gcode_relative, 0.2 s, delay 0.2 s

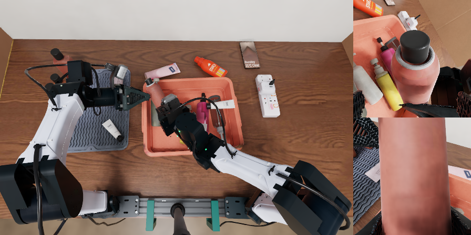R 325 67 189, 75 56 -35, 60 -80 1, 46. L 343 137 243, 23 -92 -32, -53 -39 75, 82. Camera 53 30 802, 36 -1 -93, 1 -100 2

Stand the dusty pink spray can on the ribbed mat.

T1 G91 G1 X0.0 Y0.0 Z0.0 A0.0 B0.0 C0.0 S0.0
T2 G91 G1 X3.9 Y-16.7 Z-6.9 A-0.1 B0.2 C-0.1 S82.4
